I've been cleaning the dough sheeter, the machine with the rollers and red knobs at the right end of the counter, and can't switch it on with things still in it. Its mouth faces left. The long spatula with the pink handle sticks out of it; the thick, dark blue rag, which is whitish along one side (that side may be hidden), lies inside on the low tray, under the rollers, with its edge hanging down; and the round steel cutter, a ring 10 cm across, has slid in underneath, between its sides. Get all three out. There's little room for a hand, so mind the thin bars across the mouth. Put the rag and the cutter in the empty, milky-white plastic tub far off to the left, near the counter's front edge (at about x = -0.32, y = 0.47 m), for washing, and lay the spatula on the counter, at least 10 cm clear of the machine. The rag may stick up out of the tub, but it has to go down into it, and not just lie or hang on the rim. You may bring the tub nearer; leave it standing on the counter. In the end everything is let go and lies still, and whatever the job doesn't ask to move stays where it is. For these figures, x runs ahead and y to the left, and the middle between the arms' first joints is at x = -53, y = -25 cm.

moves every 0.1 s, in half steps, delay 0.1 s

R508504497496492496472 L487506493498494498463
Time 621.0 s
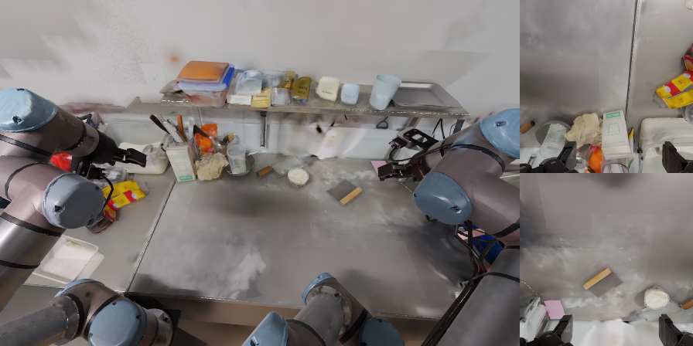C548 R597618351506588548400502507088 L401619365502587549400499507088

R516506495493486492472 L475514486496490498463
R535516488485468483472 L448528469492476495463
R553520480478454473490 L423542455489466491490
R572530473470436464485 L391560435485452487472
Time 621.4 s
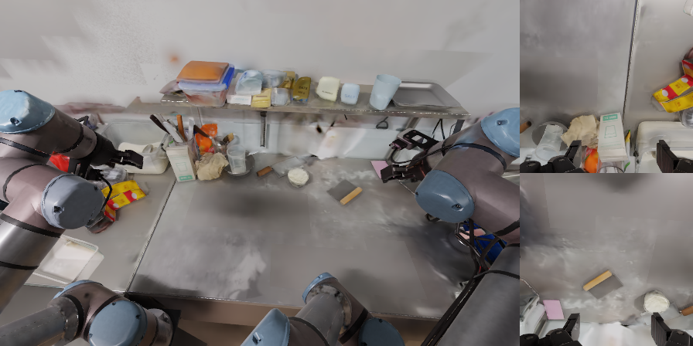C548 R599619351506589546400506501067 L398620363501588547400500503071

R586536468463424456500 L364574419481440485488
R598540465457414451500 L343584406479430483500
R604542463454408449500 L331592399477424482500
R608542463452406447500 L324596393475422482500
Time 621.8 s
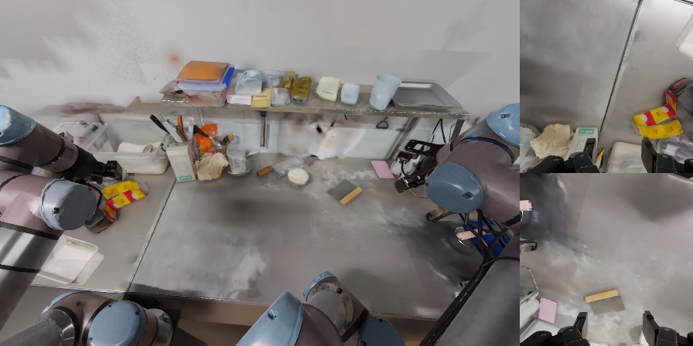C548 R608623347509593535407521470060 L383628355496591541402505480051

R610542463452404447500 L322598390475420480500
R610542463452404447500 L320598390475420480500
R610544463452402447500 L320598388475418480500
R610544463452402447500 L320600388475418480500
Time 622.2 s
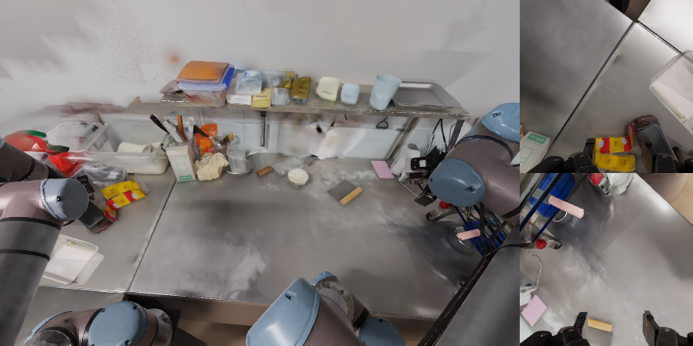C548 R621628343520596522433530432060 L361640342492595529415508448051

R610544463452402445500 L320600388475418480500
R610544463452404445500 L320600388475418480500
R610544463452404445500 L320600388475418480500
R620556464452406447500 L324606391477420480500
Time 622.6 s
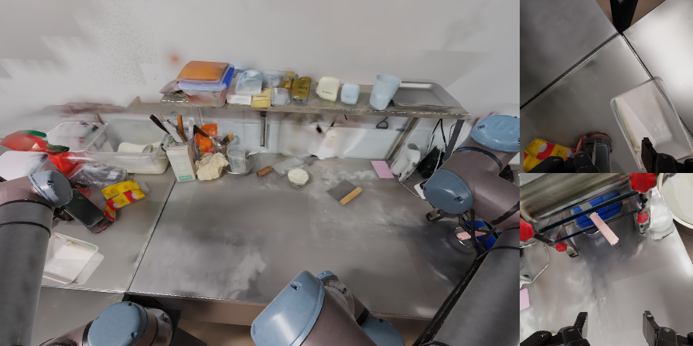C548 R635633338534593515473525407060 L340652329492599515438507422051

R630568463452408447500 L331614395477424480500
R642590470461426457500 L362642413481438483500
R649612478470442466500 L391666431485450487500
R643620486481464479500 L429672455489468493500
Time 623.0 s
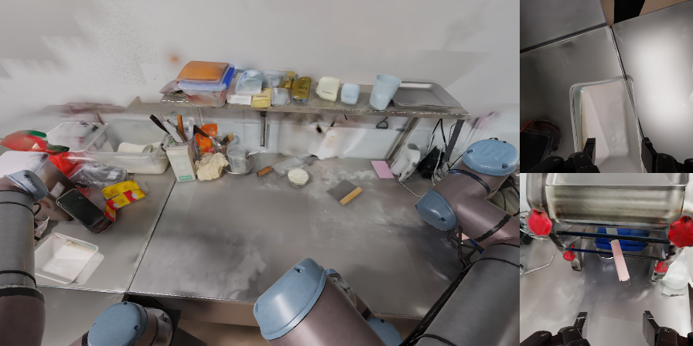C548 R650641335549586514514508401060 L320666317498600504466502406051

R634624493489480489500 L458672471494480496500
R608606495494490494500 L479644483496490498500
R586588496498496498500 L491616491
R556560498 L496578494
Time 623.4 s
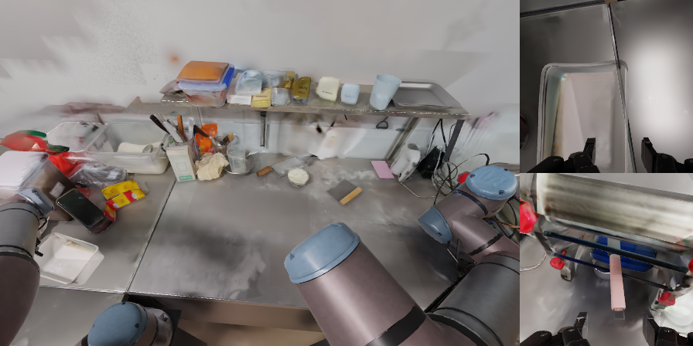C548 R666655334553584514525500403060 L313685313500600500476500403051

R534538500 L498548496
R518520499 L500526498
R510510499 L500514498
R504506500 L500506498
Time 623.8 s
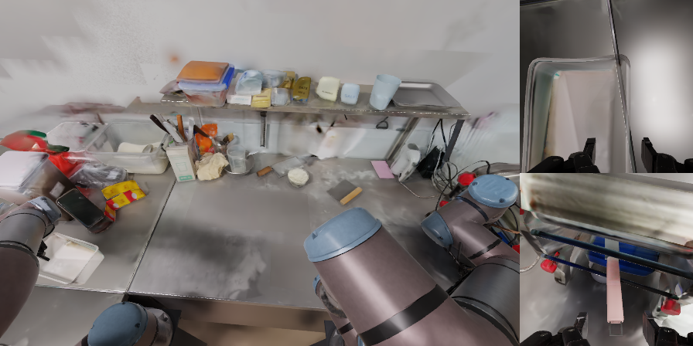C548 R671661333553584514526500403060 L313693313500600500476500403051

hold
hold
hold
hold
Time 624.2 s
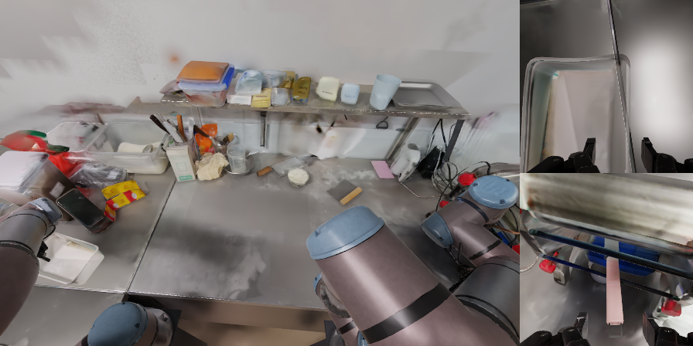C548 R672661333553584514526500403060 L313694312500600499476499403051

hold
R506508502 L498510498
R512518501 L498520494
R524536504 L495546488
R536552506 L493568482
R545564507500500498500 L495584484
R551572509 L495592488
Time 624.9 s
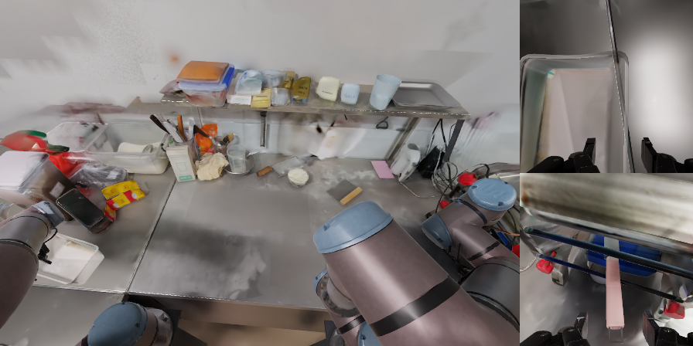C548 R675666334553584514526500403060 L312699311500600500477499403051

R547566507 L497584492
R540558505 L500572496
R528542504500500498460 L500550498500500500460
R518526503500500498460 L500532498500500500460
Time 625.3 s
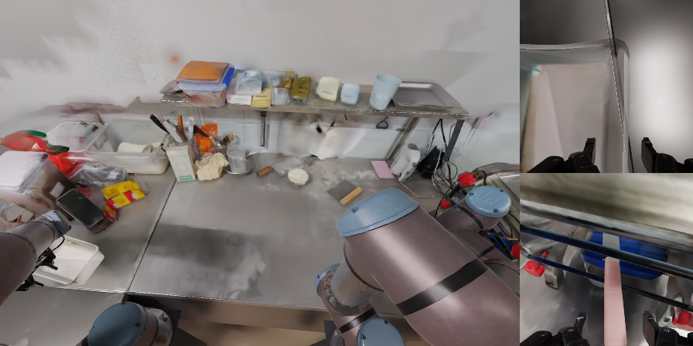C548 R680673335553583514526500403060 L312708310500600500477499403051

R510514501500500500460 L500518500500502500460
R506508500 L500510500
R504504500500500500460 L500506500500502500460
R502502500500500500469 L500502500500500500475
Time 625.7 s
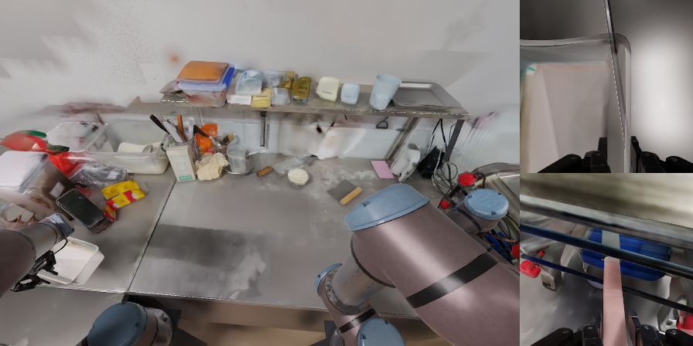C548 R682675335554583514526500403028 L312711310500600500476499403018

R500500500500500500476 L500502500500500500489
R500500500500500500476 L500500500500500500490
R498500500500500500476 L502500500500500500491
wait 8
R490490499501502492490 L502484502
R480480499503504484490 L504466504
R446476502505510482490 L519432513500502500491
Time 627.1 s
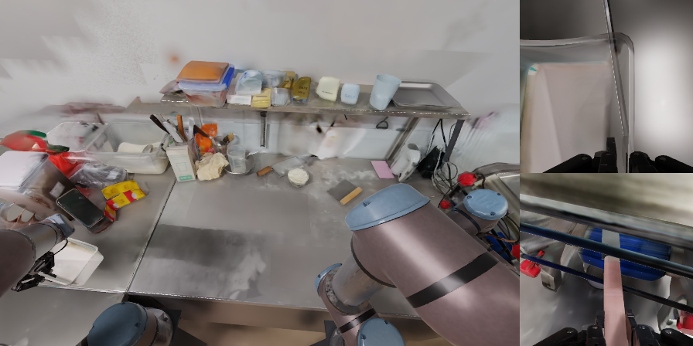C548 R681675335555582514525500403024 L312711310500600500476499403009

R414472504505514480490 L532402522500504500492
R370476507503520484490 L581408543500514500493
R338478509503526488490 L628422562502524500495
R316482510501528490490 L669446575502534500500
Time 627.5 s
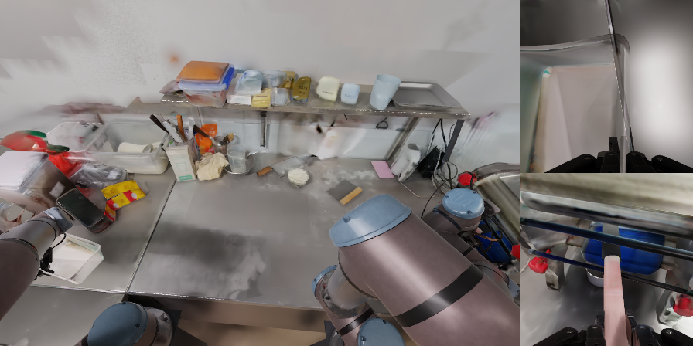C548 R669672336562578511519499402024 L318700313500600500473499404004

R302486513501528492490 L700466583500540500500
R297488516501528492490 L714478586500542500496
R295490518502526494490 L722484587500544500496
R293490520502524494490 L726488585500544500496
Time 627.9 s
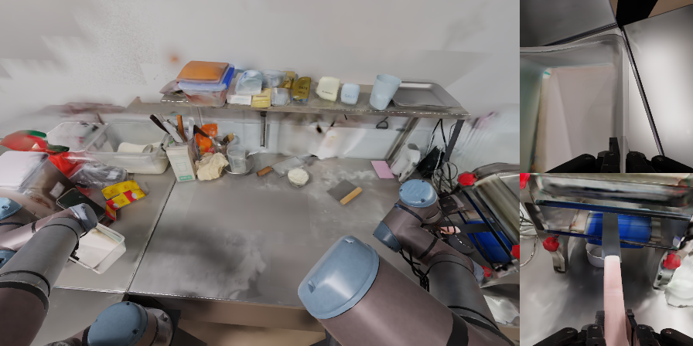C548 R648671338564577505508500400024 L338697323500600500459500409004

R293492524502522494490 L728490583500546500496
R296502532500520494490 L732492577500546500496
R300512539500518494490 L733492571500546500496
R319548554500512494490 L737494562500548500497
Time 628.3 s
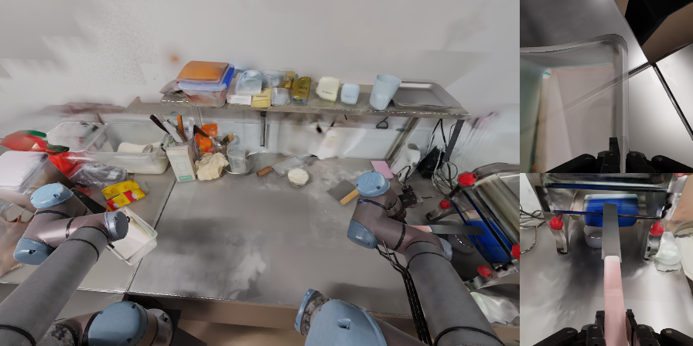C548 R623672340565576499498499400024 L366695333500600500443500418004

R338580567500508494490 L738496554500548500496
R361610579502506494490 L741498542500548500496
R378632588502504494490 L743500532500548498496
R388646594 L746500520500548498497
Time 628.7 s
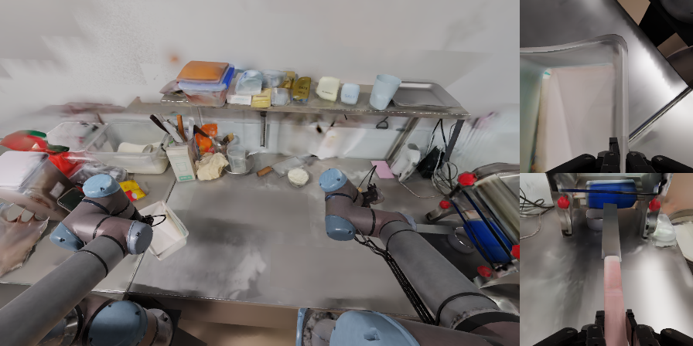C548 R602680348567574495494499400024 L394695341499600500427499431004

R394652597 L745502512500548498497
R400654599 L747504502500548500496
R404652599500500496490 L748504493500548500497
R420638594 L747506481500548500496
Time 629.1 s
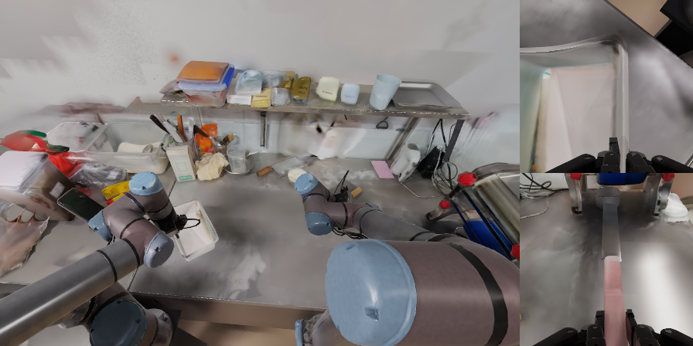C548 R589698359568573495493499400024 L423696343500600500415500447004

R434624589 L747506473500548500497
R451604579 L746508467500548500496
R465590573 L746508463500548498497
R474574562 L748508461500548498497
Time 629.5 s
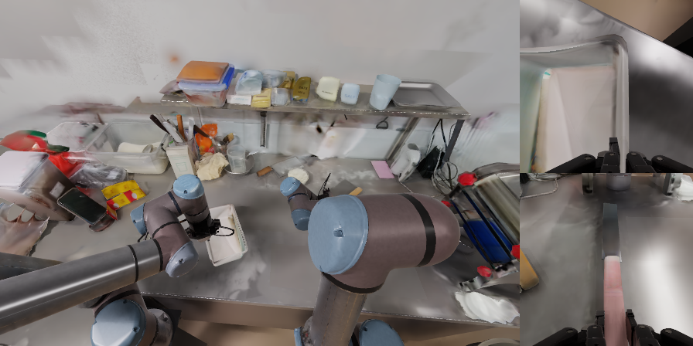C548 R581713370569572495493499400024 L453697341499600500406499466004

R480562555 L748510461500548498497
R487542541502500500522 L748510461500548498496
R492526527502500500522 L748510461500548500497
R495514516502500500522 L734516462500544500496
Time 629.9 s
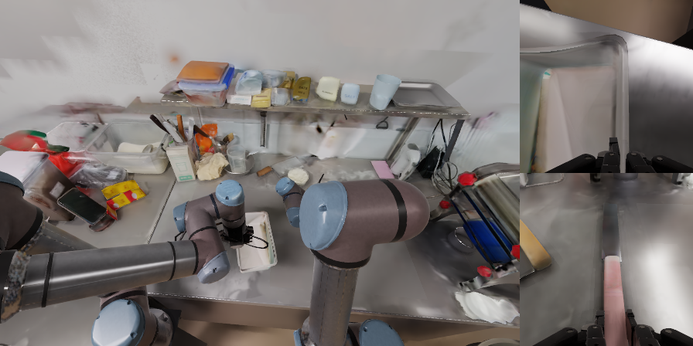C548 R578721376569572495493499400024 L482698337500600500401500485004

R499506510502500500522 L722522463500542500497
R498502506500500500519 L672542470502532500497
R500500506 L629562479502522498497
R500500504 L585568486502514498496
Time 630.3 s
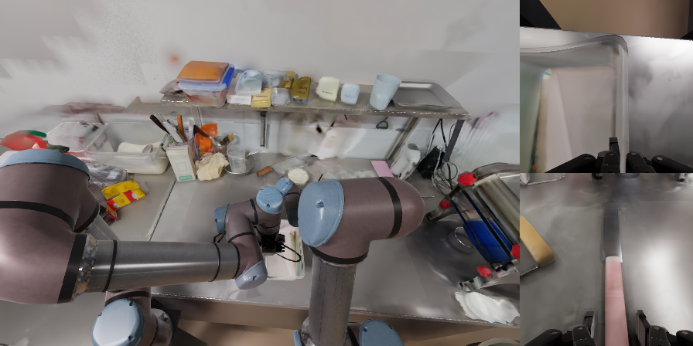C548 R578722377569572495493500400046 L508701333499600500400499502004

L556570492500508498497
L534550496500504500537
L520532497500502500536
L510518497500500500535
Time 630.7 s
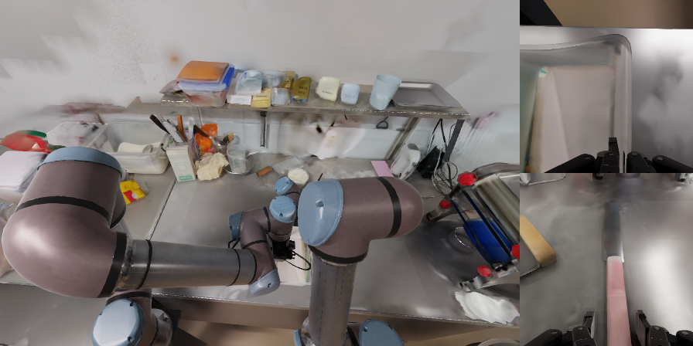C548 R578722378569572495493499400046 L516709332500600500400500507006

L504510496500500500534
L502502498500500500528
L502500498500500500512
hold
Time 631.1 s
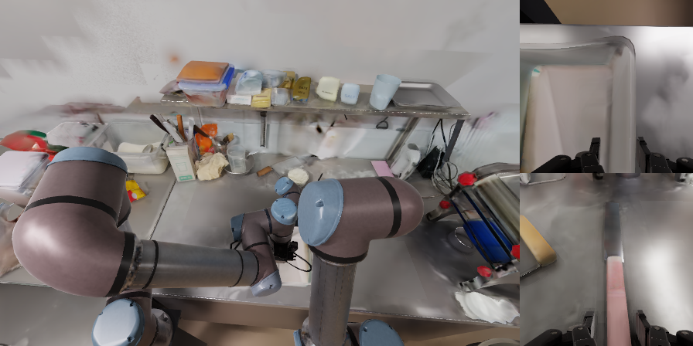C548 R578722378569572495493499400046 L517711332500600500400500507040

hold
R500484500 L500482500
R500470500 L500464500
R506436498504502500500 L498424500
R514406497506504498500 L494390502
R559406488524518494500 L456368507
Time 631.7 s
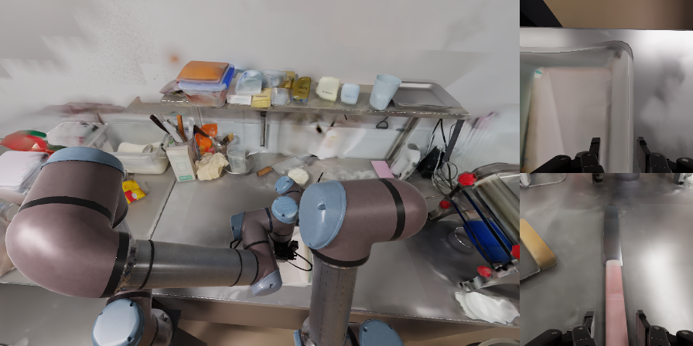C548 R578719377569572495493499400046 L517707332499600500400499507041

R603414479541530489500 L419358513
R646436468555544486500 L373364523
R674454460567552483500 L343374527
R687464455571556481500 L322386530
